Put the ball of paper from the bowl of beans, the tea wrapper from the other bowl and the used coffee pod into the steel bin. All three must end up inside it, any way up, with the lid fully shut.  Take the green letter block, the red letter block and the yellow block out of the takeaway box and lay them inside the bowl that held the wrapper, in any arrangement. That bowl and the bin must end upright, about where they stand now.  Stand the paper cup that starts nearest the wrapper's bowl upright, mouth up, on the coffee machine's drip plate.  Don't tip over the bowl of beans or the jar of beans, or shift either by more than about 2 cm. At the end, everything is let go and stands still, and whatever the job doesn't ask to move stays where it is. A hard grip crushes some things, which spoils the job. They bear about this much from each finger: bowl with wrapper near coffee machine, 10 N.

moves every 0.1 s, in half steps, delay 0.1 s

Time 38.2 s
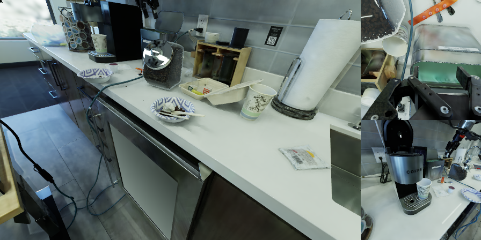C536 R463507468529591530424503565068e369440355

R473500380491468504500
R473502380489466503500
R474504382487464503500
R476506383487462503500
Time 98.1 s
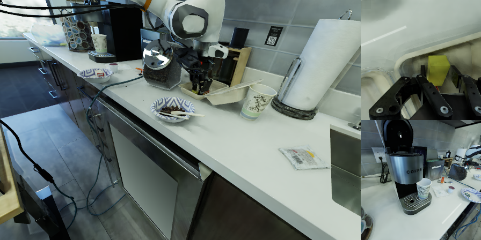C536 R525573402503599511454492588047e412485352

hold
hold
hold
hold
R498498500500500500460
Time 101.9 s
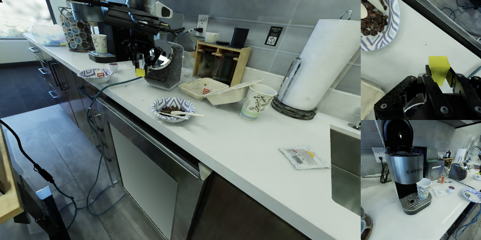C536 R466548383492599512401491512031e370433333

R417494516497460487490
R420494521497460487490
R423496526497462487490
R426496531498462485490
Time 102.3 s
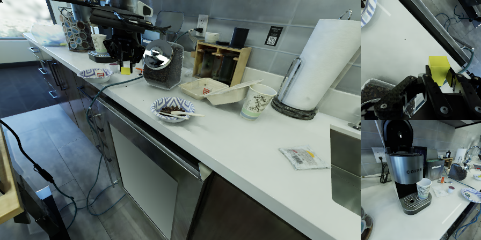C536 R451549386491599510401492492031e361429332

R427496535500462485490
R431496538500462485490
R432496543499464487490
R434496547501464488490
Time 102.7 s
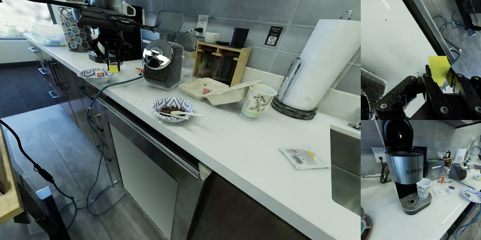C536 R437550392491599508404494473031e354428331

R436498550501464488490
R437498552503466488490
R439498555503466488490
R438498559503466488490
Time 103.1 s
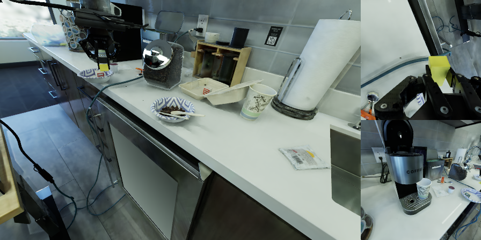C536 R424552398491599506410495456031e349427330

R437498560505466489490
R437500560504468491490
R444506558504474491490
R453510554504480491490
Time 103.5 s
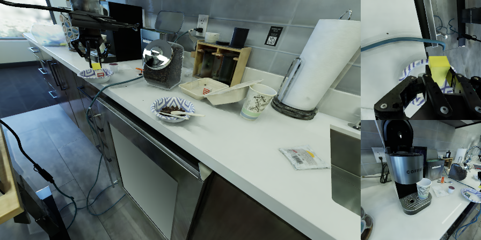C536 R412554406492600504419496441031e346427331

R465512549506484491490
R477514542506490493490
R486514538506494493490
R493514535505496495490
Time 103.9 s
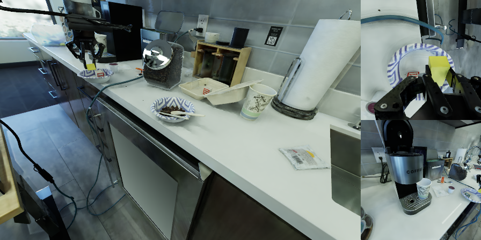C536 R404557410493600504424497435031e345427331

R497512536505498495490
R499512537505500495490
R501510537505500495490
R501510537505502495490
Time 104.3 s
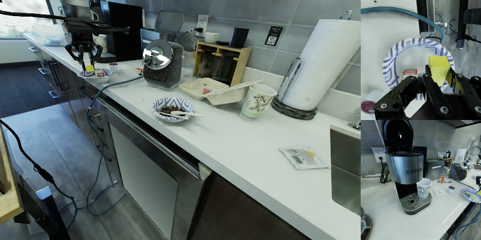C536 R402559411493600504426497433031e345427332

R501510535505502495490
R504506534505504495490
R504504532505504495490
R507500531505504495490
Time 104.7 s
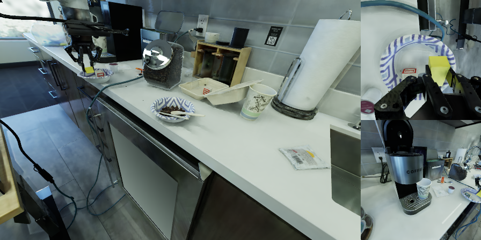C536 R401561412493600504427497432031e346427333

R509498531505504495490
R509496529505506497490
R509496529505506497490
R508498527503504497490
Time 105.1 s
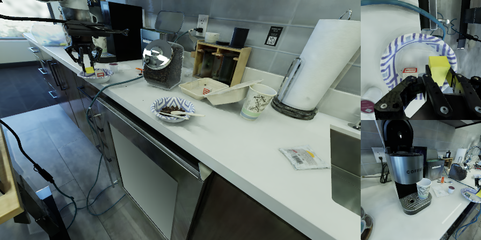C536 R401561413494600505426498432031e346427333

R507498522
R506498516
R506498508
R506498501
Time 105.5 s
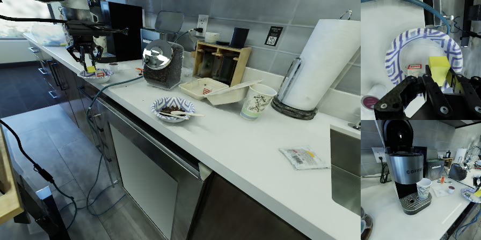C536 R401561416495600506425500434031e347427334

R505500497
R503500495
R502500492
R501498494
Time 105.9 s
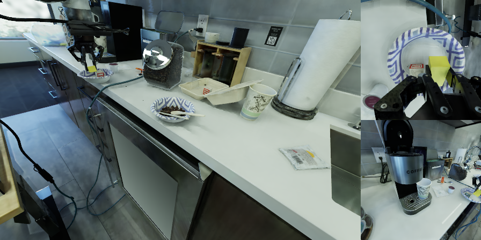C536 R401561417495600506425500433031e347427335

R501498494
R501498494
R501498494
R501498494
R501498494
R501498496
R499498496
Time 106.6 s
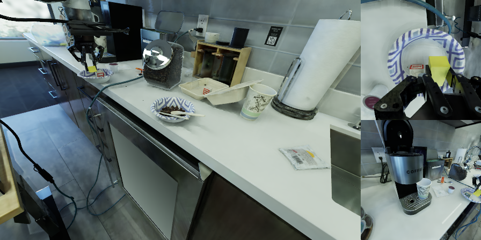C536 R402561416495600506425500433031e348427335

R499498496
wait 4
R500512500
R502526500
R502538500
R501546502
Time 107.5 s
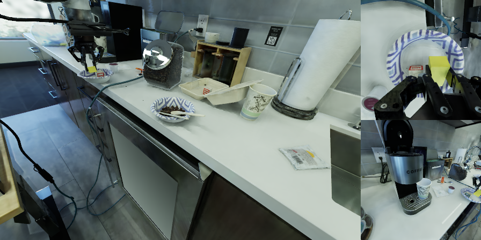C536 R402562416495600505426500433031e348427335

R503546505
R504544507
R504540507
R506536508
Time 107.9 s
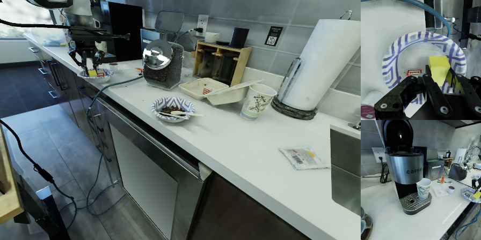C536 R402566415494600504426498433031e351428337

R504536509
R504532509
R504528507
R504524507
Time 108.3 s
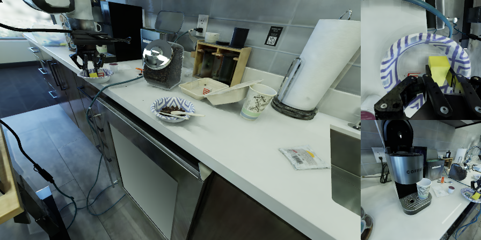C536 R402569415494600504426498433031e353429338

R504520507
R502516507
R502516507
R502514507
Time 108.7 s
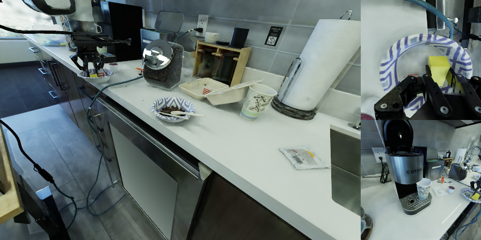C536 R402570415494600504426499433031e354429339

R500514506
R499510504
R500506502
hold
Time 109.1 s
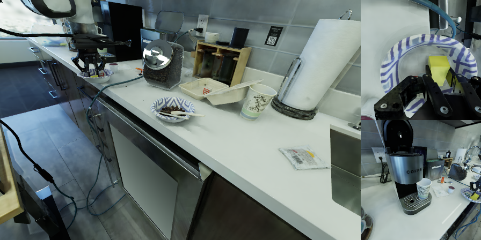C536 R402572416495600506425500433031e355430340

hold
hold
hold
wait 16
R499500498500502500514
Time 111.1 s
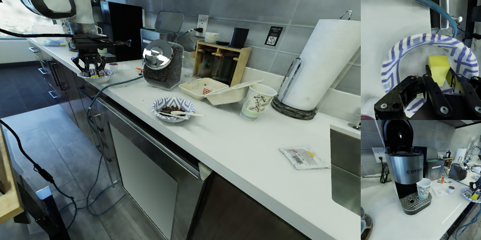C536 R403572417495600506426500433031e355430340

R499500498500502500509
R498500500500502500509
hold
hold
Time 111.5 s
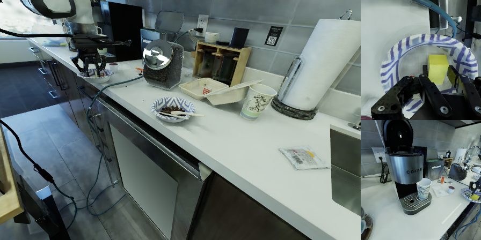C536 R402572416495600506425500434040e355430340

hold
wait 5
R500450498
R502402499
R513384489
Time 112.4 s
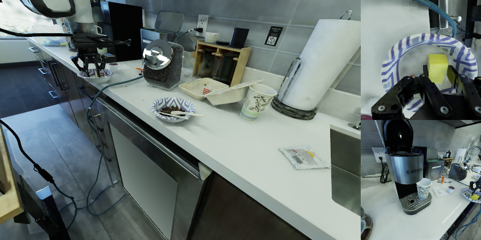C536 R403570416496600506425501434040e353429339

R523382483500498500500
R543410470
R560440457500496500500
R552470466
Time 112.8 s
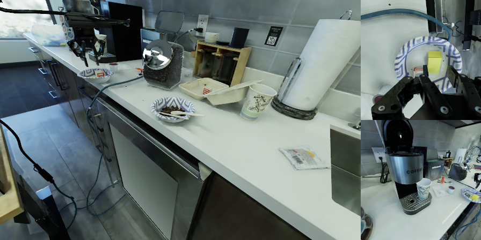C536 R406554414499600505424503435040e344427331

R561486462498492501500
R568492459496490501500
R580490452496490499500
R589488448496490499500
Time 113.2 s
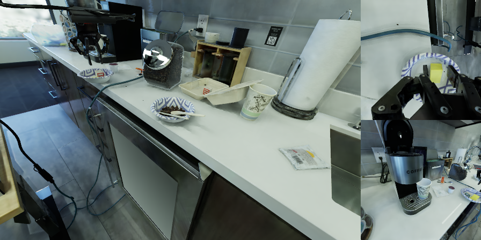C536 R414551407501600505424504435040e343426329

R592488447496490499500
R592488447495490497500
R593490449495490497500
R593494451494490499500
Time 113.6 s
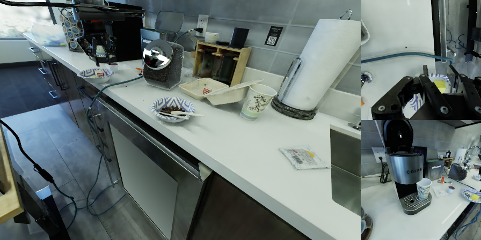C536 R426549399505600504425506434040e345426328

R596496454494490499500
R600500455494490499500
R603502458494490499500
R607504459494488499500
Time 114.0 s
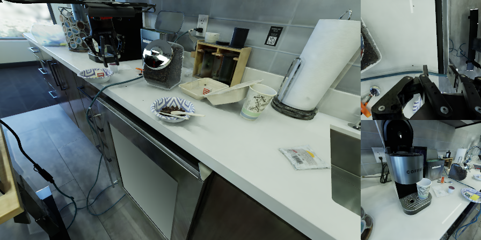C536 R438547391508600503427508432040e347427328

R610504464494488499500
R612506466495490497500
R615508469495490497500
R616510472495490497500
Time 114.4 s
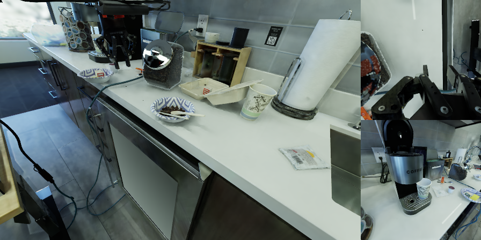C536 R451545385512599501428509431040e353427329

R620510475497488497500
R621512477497488495500
R623514479495490495500
R625516480495490495500
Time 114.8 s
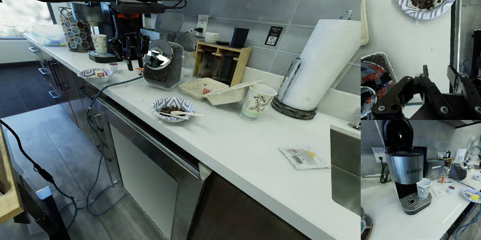C536 R464544381515599500430510429040e360429331

R626518484495490495500
R627518489495488495500
R630520494496488493500
R631520496496490493500
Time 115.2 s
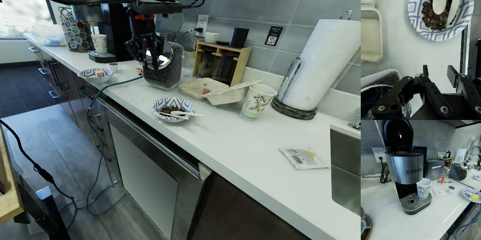C536 R478544378519598499432512428040e368432333

R631522504495490495500
R630524508495490495500
R628526516495490495500
R627526522493490494500
